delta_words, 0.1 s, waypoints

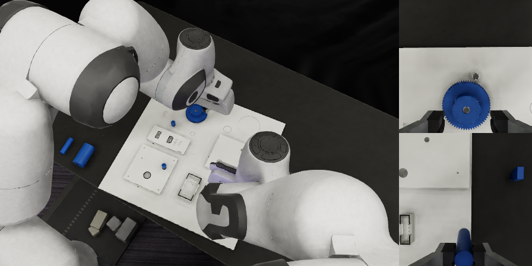R 115 932 293, -2 100 -3, 91 1 -41, 15. L -7 981 577, 1 100 0, 91 0 -42, 43. Camera 1035, 0 89 45, 100 0 0

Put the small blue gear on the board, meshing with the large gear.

R left 164 down 1 away 62 tipaway 0 close 15 L left 138 up 21 away 4 tipaway 0 close 8
